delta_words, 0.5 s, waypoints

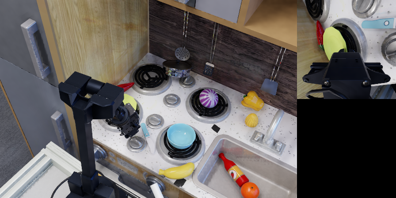R -74 833 641, -13 71 69, 16 70 -70, 6. Camera 874, 0 76 65, 100 0 0

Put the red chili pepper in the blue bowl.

R left 2 down 1 near 1 ccw 1 open 8
